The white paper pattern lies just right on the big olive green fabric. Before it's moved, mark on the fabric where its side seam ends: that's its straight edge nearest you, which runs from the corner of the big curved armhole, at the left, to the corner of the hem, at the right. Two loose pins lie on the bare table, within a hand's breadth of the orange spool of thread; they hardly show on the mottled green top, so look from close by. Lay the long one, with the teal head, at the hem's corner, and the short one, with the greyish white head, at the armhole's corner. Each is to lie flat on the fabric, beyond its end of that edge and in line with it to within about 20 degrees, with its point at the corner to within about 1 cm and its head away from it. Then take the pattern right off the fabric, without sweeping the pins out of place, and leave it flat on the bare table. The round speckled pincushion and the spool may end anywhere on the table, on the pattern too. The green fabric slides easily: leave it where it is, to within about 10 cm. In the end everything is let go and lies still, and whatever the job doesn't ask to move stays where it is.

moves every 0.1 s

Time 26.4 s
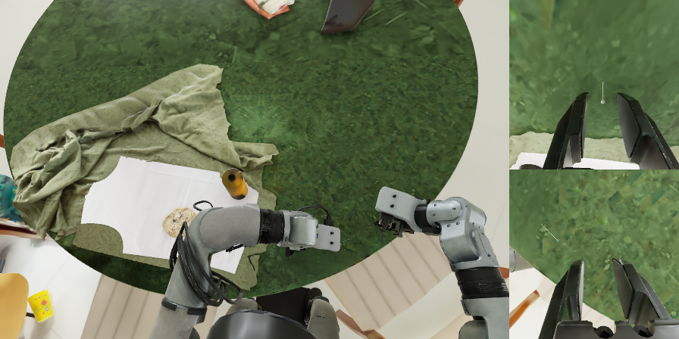C568 R555664282454587518540502592027e572616227 L510679270501600499487499401027e476610267

L501509501
L500506500500500499473
L500506499500500499474
L500505494498501500488
L499505492497501501500
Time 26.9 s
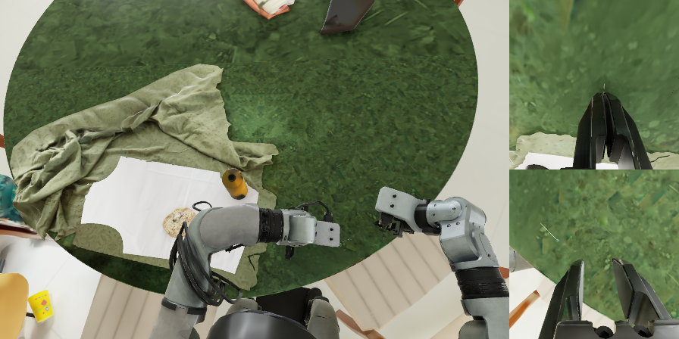C568 R555664282454587518540502592027e572616227 L511679273502600503488503401001e476611268

L499505492497501501500
L498505492497501501500
L498499492497501501500
L499493492497501501500
L499493491497501501500
L501488496
L501485497
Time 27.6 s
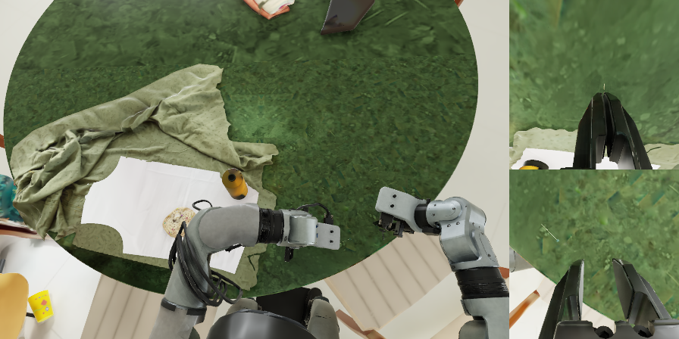C568 R555664282454587518540502592027e572616227 L510678271501600501487501401001e476610268

L501482498
L501484497
L501490496
L501495496
L502498497
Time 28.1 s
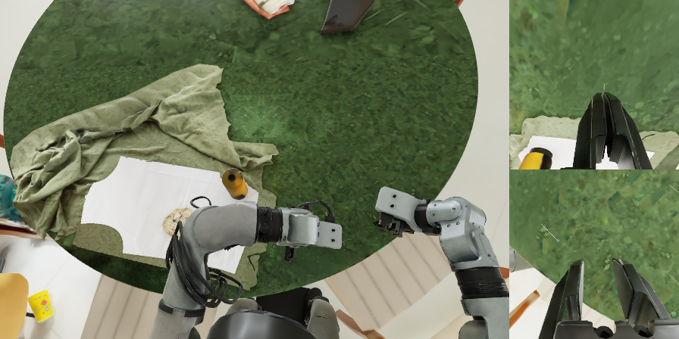C568 R555664282454587518540502592027e572616227 L510673271501600501487501401001e476606267

L502498498
L502498498
L501498498
L501498498
hold
hold
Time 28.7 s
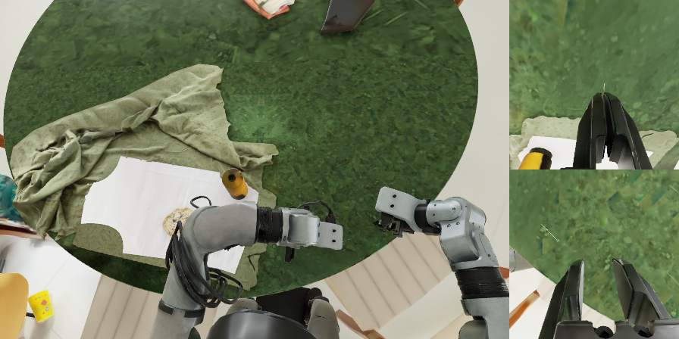C568 R555664282454587518540502592027e572616227 L510672271501600500487500401001e475606267

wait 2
L494499501
L488499502499501499500
L485499501
L485499501499503498500
L488500501
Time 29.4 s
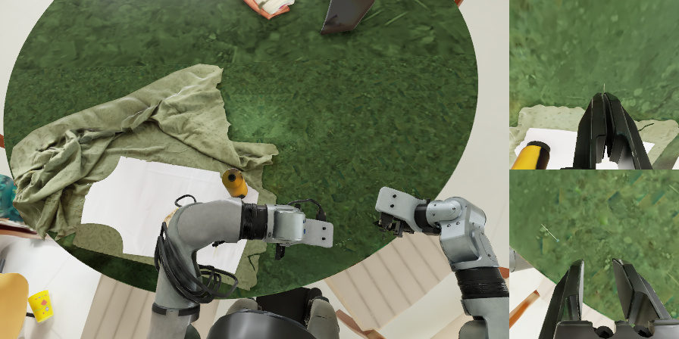C568 R555664282454587518540502592027e572616227 L505671272503600499487499401001e469605268

L487501501
L486501501499502499500
L483501502
L483501501499503499500
L483501501499503499500
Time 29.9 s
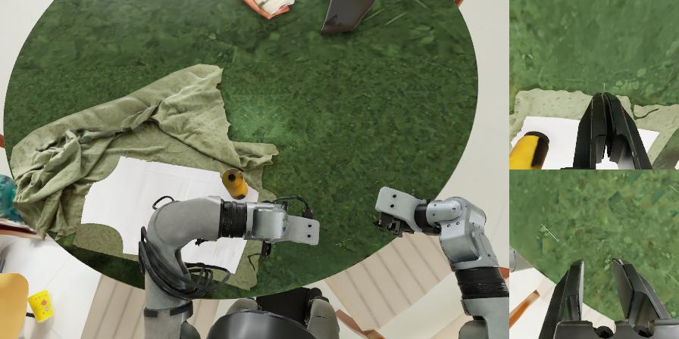C568 R555664282454587518540502592027e572616227 L499670272505600497486498401001e462603269

L483501502500503499500
L484501501500503499500
L487501501
L487500501500503499500
L486500502500502499500
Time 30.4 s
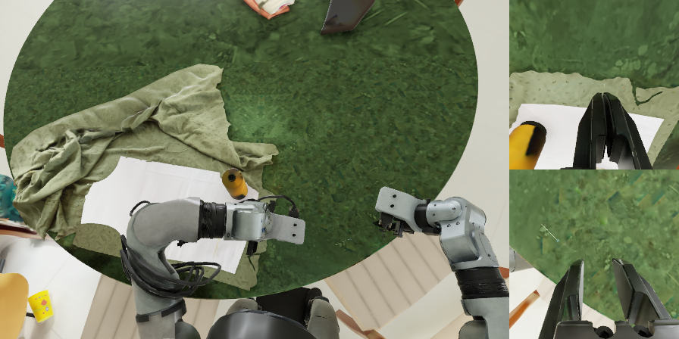C568 R555664282454587518540502592027e572616227 L492669273507600496484497401001e454602268

L484500503499502498500
L484500502499503498500
L483499502500503498500
L484499501500503498500
L484500502
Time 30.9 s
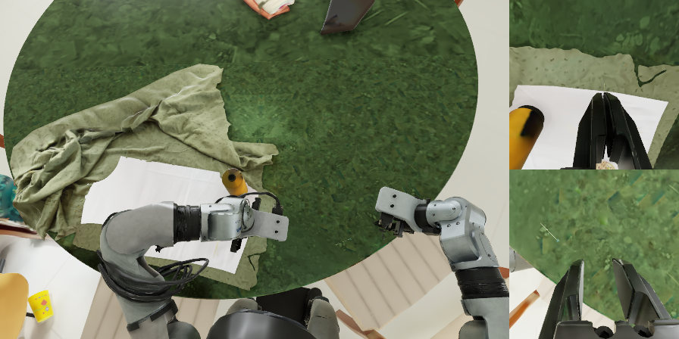C568 R555664282454587518540502592027e572616227 L484668274511599495482497402001e445601265

L487501501499503499500
L487501501499503499500
L485500501499503498500
L483500501499502498500
L483500501499502498500
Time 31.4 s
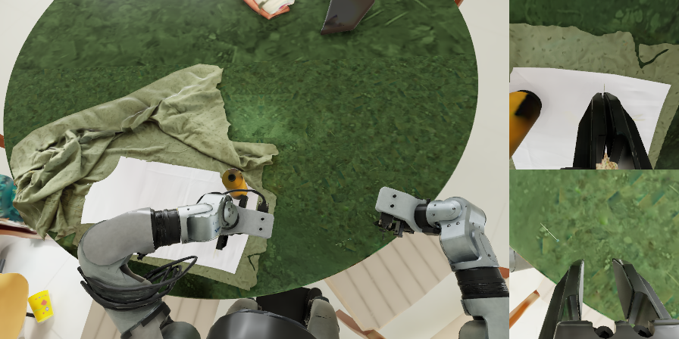C568 R555664282454587518540502592027e572616227 L478667275515599493481496402001e438600261

L484500501499503498500
L484500501499503498500
L483500501499503498500
L486501500499503498500
L486500500499502498500
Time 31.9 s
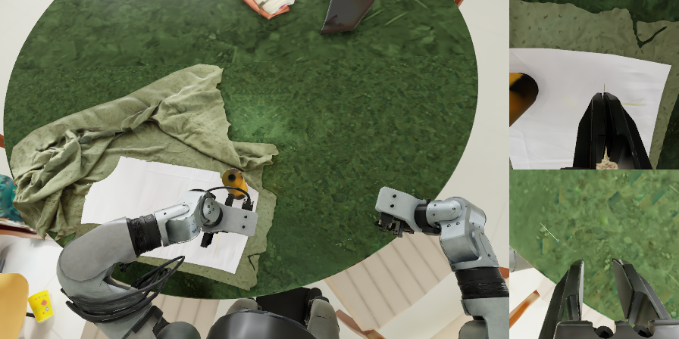C568 R555664282454587518540502592027e572616227 L472666276519598491480495402001e431600256

L486500499498502497500
L483500500498502496500
L483500501498502496500
L483501500498502497500
L482501499497502497500
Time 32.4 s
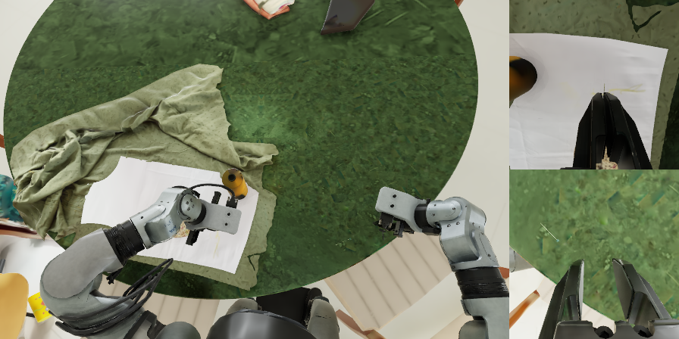C568 R555664282454587518540502592027e572616227 L465664276526596489478495403001e426601249

L481501499497501497500
L485502498498501497500
L485503498498501497500
L484503497497501496500
L482502498497500496500
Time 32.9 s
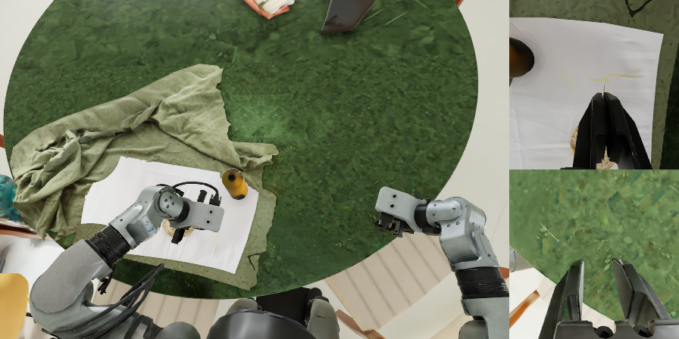C568 R555664282454587518540502592027e572616227 L459663277533594488478495403001e422602245

L482501498497500496500
L482501498497500496500
L481502497497500495500
L481502497497500495500
L486502497498500496500
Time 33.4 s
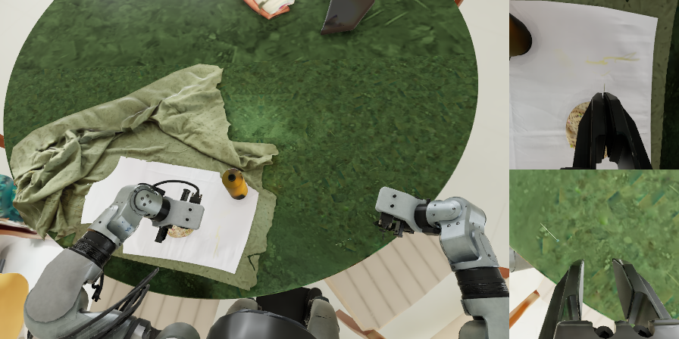C568 R555664282454587518540502592027e572616227 L451662277539591486478495403001e421603241

L487502497498499497500
L485503497498497497500
L483503497498497497500
L482503497499497496500
L482503497499497496500
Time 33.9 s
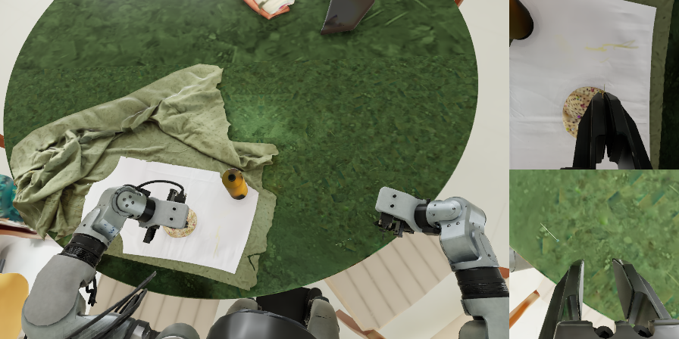C568 R555664282454587518540502592027e572616227 L446662277544589488480496402001e420603240

L482503496499497496500
L482503497499497496500
L485503497499497497500
L485504497499496498500
L484504497500496499500
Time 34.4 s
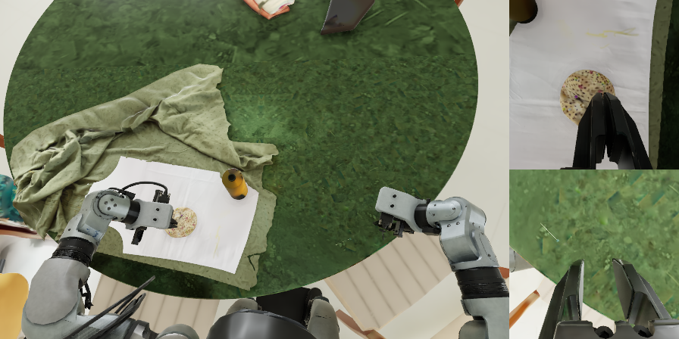C568 R555664282454587518540502592027e572616227 L439662278549587491485499401001e419604239

L481505496500495499500
L481505496500494499500
L481506496500494499500
L481505497501494499500
L481505497501495499500
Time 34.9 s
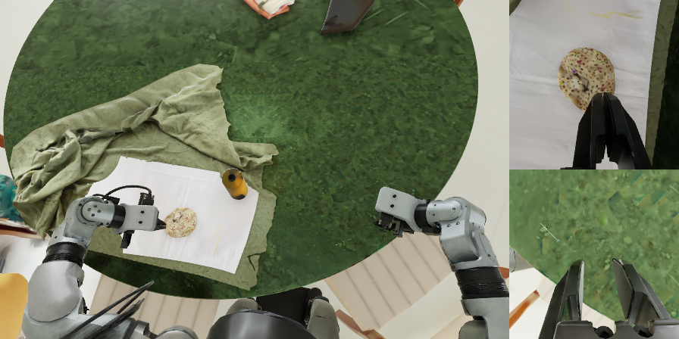C568 R555664282454587518540502592027e572616227 L432663277551586497492501400001e419605238

L484504497501496499500
L484505496500496501500
L482505495500496502500
L481506494500497503500
L480506494500497503500
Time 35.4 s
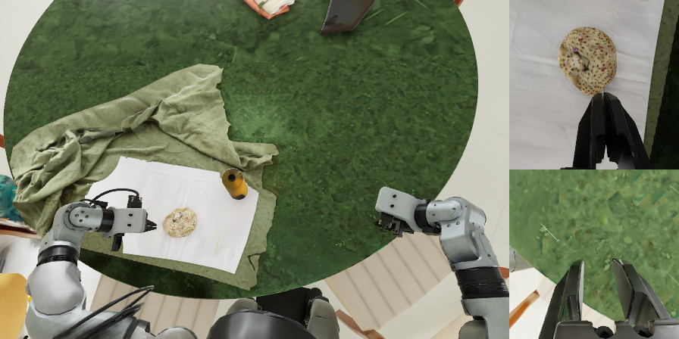C568 R555664282454587518540502592027e572616227 L425664277550586503497505400001e419606239

L480506494500497504500
L480506494500496504500
L479505494500496504500
L482505494499497503500
L482504493499499505500
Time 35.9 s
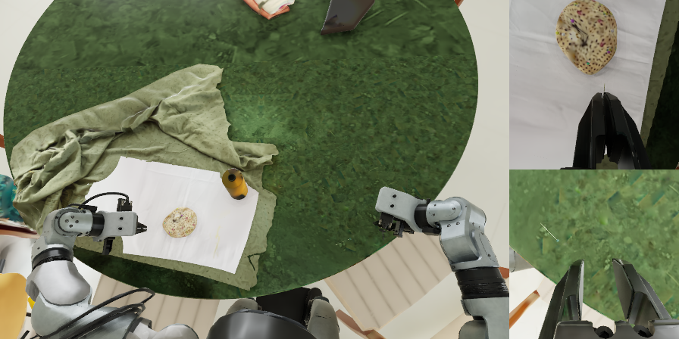C568 R555664282454587518540502592027e572616227 L418665276547588506500507400001e419608241

L481504492499500507500
L479505490498500508500
L478506488497500509500
L478505489498501509500
L478505489498501509500
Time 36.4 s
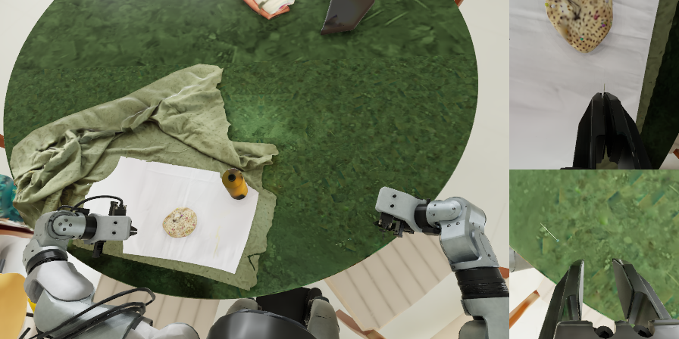C568 R555664282454587518540502592027e572616227 L412666274538592505497507400001e419609241

L478505487497502510500
L479504488497503511500
L478504485496504513500
L478504484496504513500
L479506483496504512500
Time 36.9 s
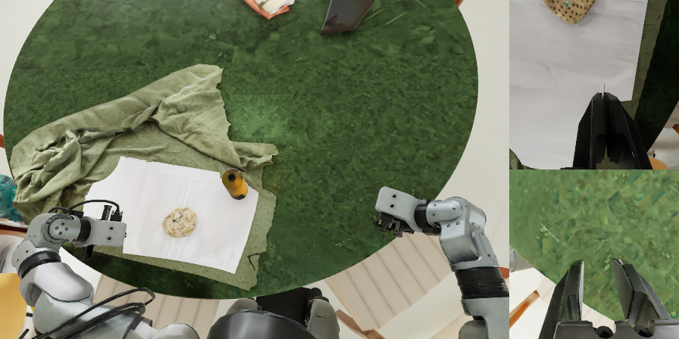C568 R555664282454587518540502592027e572616227 L405667272525597504490506401001e419609241

L481508482495505511500
L482508484496505511500
L482506485496504511500
L483506484495503510500
L486509485495502508500
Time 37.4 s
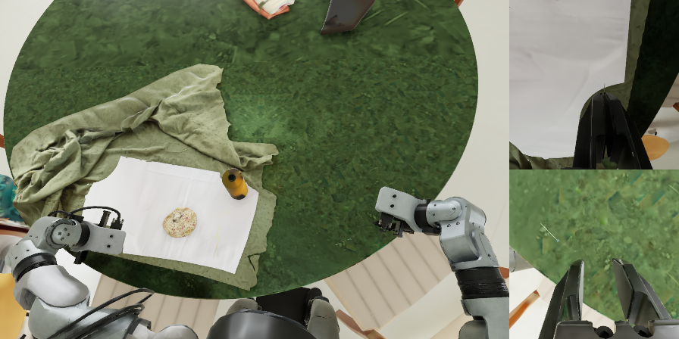C568 R555664282454587518540502592027e572616227 L400668270513599502482504402001e419607240

L488510487496501507500
L490510488496501505500
L490509488496500505500
L491509489497500504500
L490507489497500504500
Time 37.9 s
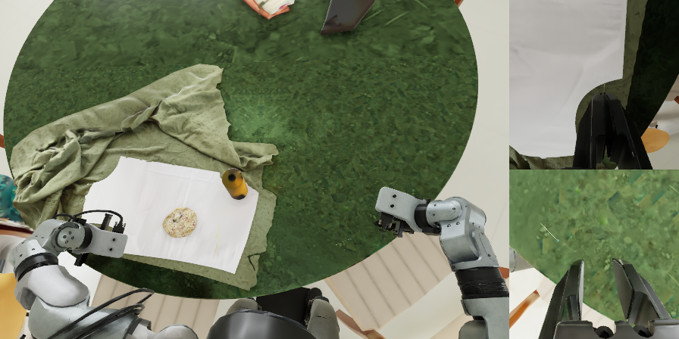C568 R555664282454587518540502592027e572616227 L398671269509600502480504402001e419607240

L491507488496500504500
L491507489496501504500
L491507489496500504500
L491507488496500504500
L491506488497500504500
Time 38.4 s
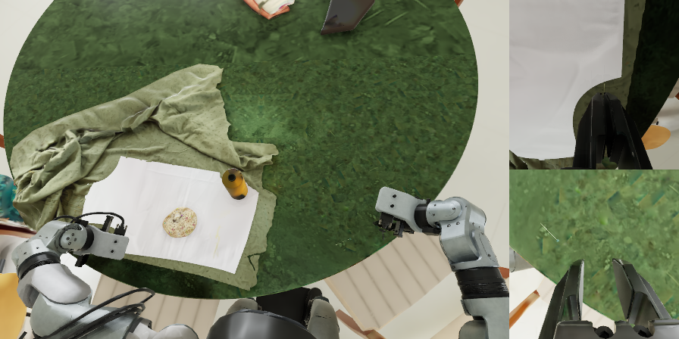C568 R555664282454587518540502592027e572616227 L397673268506600502478503402001e419608240

L491506488496500504500
L492506489496500504500
L491506489496500504500
L491506488496500504500
L491506488496500504500
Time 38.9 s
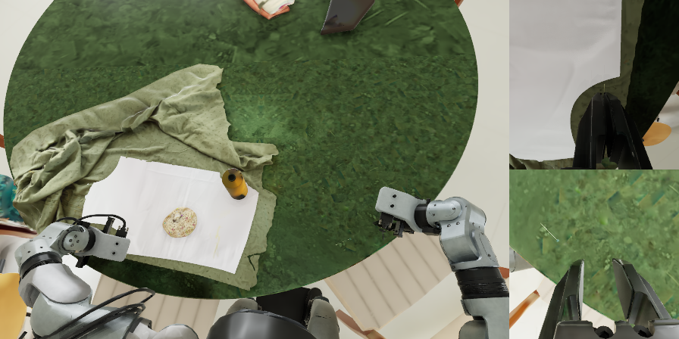C568 R555664282454587518540502592027e572616227 L396674268504600502477503403001e419608240

L491506488496500504500
L493505489497500503500
L494504489496499503500
L494503489496499502500
L494502490496499502500
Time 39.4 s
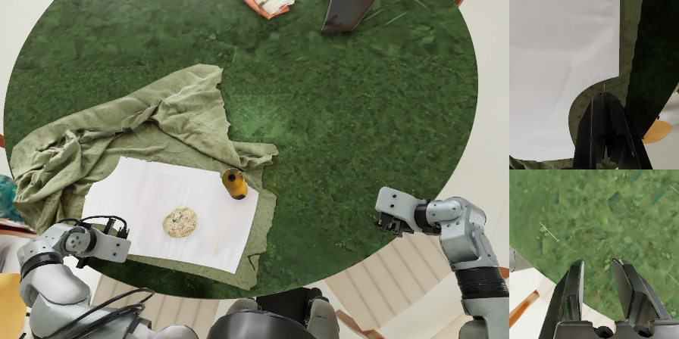C568 R555664282454587518540502592027e572616227 L395676267502600501476502403001e419608240

L493502490497499502500
L496501494
L497501495
L498500497
L499500498
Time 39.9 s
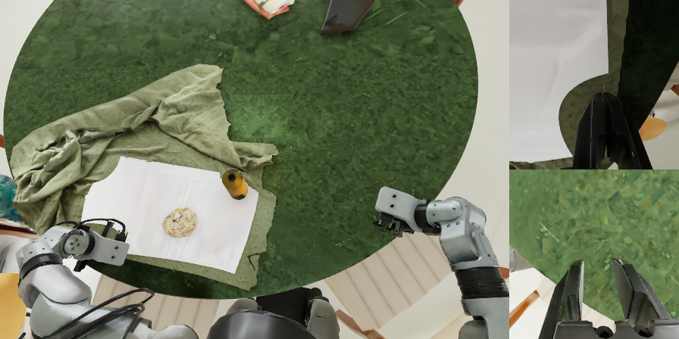C568 R555664282454587518540502592027e572616227 L394676265501600499477499403001e419608240

hold
hold
hold
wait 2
R495501497500496499500 L501502500
R490502494500492498500 L502504499
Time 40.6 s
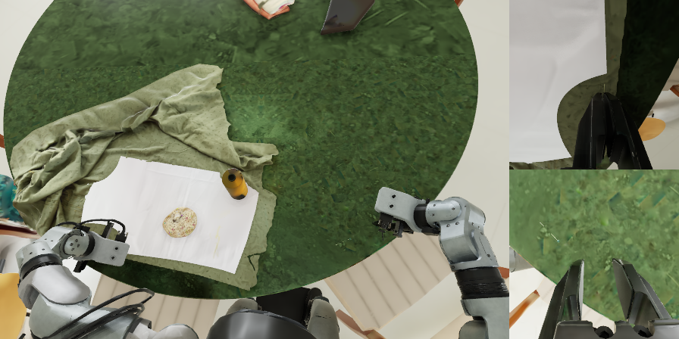C568 R554664282453587517538502593027e572616227 L394676265501600499477499403001e419608240

R487503492499489497500 L503505499
R489503493499490498500 L502504499
R489504492499489498500 L501504500
R487504491499487498500 L501504500
R485505490499486498500 L501504500
